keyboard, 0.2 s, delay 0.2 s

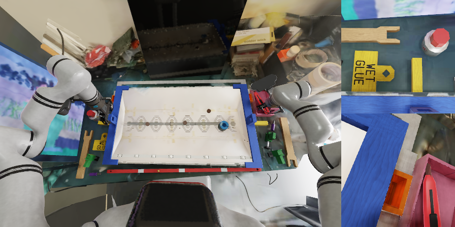R 454 724 299, 28 93 24, 90 -34 29, 20. L -321 592 217, -15 99 0, 2 0 100, 55. Camera 750, -6 94 35, 100 6 0

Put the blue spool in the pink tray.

R> a4 r12 s4 z14
